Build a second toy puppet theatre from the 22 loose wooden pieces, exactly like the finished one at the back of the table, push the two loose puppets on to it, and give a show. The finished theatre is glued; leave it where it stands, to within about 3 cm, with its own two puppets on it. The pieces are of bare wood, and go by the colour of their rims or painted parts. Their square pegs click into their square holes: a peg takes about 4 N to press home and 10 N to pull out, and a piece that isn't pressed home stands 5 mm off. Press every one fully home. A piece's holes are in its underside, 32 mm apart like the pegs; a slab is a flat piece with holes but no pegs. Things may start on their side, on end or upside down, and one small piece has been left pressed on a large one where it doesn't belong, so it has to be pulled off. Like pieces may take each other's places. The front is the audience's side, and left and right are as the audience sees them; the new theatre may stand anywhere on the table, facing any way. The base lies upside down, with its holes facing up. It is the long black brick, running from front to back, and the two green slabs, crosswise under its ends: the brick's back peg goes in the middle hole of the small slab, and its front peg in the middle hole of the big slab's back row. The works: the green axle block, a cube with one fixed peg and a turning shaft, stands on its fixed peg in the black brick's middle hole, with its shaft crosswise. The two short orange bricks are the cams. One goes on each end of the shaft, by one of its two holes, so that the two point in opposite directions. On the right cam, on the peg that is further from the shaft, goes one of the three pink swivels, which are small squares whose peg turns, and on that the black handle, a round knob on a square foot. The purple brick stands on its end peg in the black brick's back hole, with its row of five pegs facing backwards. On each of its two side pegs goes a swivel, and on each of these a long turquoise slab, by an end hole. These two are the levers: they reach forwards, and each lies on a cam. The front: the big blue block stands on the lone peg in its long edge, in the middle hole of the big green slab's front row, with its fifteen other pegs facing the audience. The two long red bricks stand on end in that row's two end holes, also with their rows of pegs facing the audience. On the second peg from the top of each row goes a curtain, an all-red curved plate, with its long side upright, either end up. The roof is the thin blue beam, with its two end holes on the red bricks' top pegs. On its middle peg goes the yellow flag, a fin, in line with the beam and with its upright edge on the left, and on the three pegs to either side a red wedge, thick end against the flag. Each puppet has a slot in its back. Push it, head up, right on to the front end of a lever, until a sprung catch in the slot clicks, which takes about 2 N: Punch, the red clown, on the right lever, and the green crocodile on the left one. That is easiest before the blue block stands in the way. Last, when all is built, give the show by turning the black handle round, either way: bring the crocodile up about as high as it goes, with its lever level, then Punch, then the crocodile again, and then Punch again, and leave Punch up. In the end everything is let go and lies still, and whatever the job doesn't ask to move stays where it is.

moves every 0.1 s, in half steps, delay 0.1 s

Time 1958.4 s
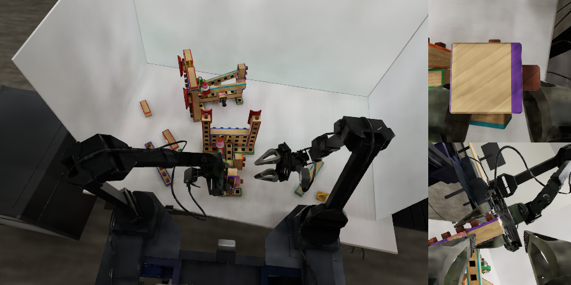C560 R535696335404499472509594467060 L514719332550587501500501400043

R523490521548494505500
R526488523548494505500
R526488523548494505500
R526490523546494504500
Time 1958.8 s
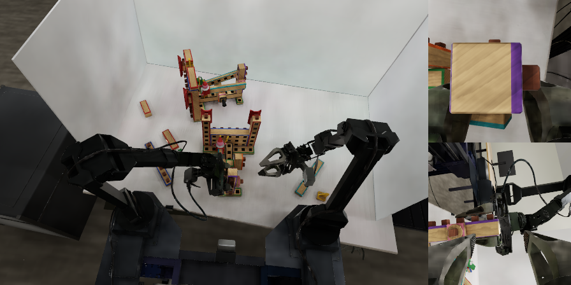C560 R538695336407504465507600493060 L514719332550587501500501400043

R523490521542496505500
R520492524536498504500
R520492522531498503500
R520492522531498503500
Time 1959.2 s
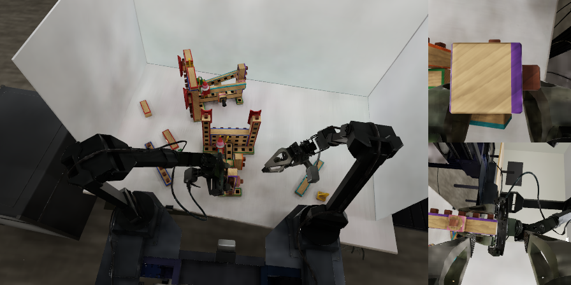C560 R541694336409509460504599514060 L514719332550587501500501400043

R520492522533498502500
R516494523527500502500
R509494521519502502500
R505496521511506502500
